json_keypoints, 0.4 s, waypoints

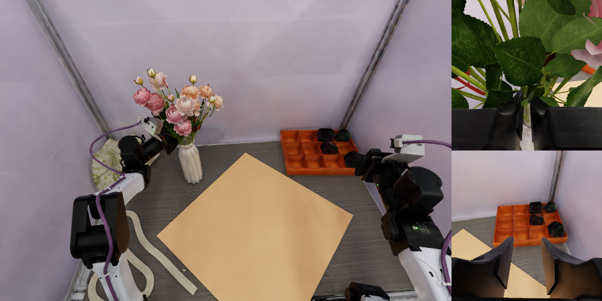R 321 -370 349, 98 -19 1, -19 -98 0, 40. L 546 196 279, 66 -73 14, -73 -68 -8, 8. Camera -73 48 831, 69 -2 -73, -6 -100 -3
{"right": {"points": [203.5, -346.9, 348.0, 327.0, -340.2, 348.7, 315.5, -399.4, 348.7]}, "left": {"points": [466.6, 283.8, 261.9, 536.0, 186.2, 278.1, 556.4, 205.1, 280.4]}}

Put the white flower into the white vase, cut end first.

{"right": {"points": [203.5, -346.9, 348.0, 327.1, -339.7, 348.7, 315.5, -399.8, 348.7]}, "left": {"points": [462.4, 282.5, 248.5, 530.8, 184.2, 261.2, 546.0, 197.1, 262.8]}}
